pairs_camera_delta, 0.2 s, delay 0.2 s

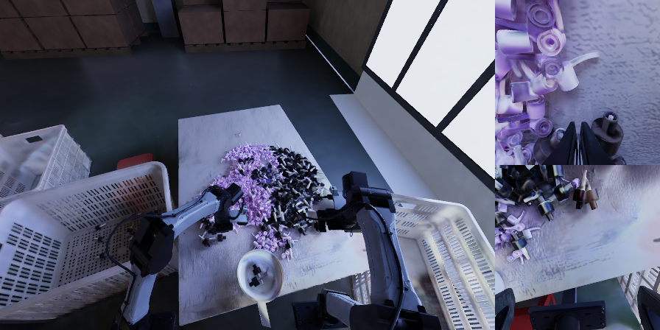R 296 210 669, 2 54 84, 100 1 -3, 98. L -98 272 850, 0 68 73, 21 72 -66, 6. Camera 856, -2 -67 -75

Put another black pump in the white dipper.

R: position x=+0 y=+0 z=+0 grip=+1 | L: position x=+11 y=-29 z=-63 rotation rx=+0.1 ry=-0.1 rz=-0.1 grip=-6
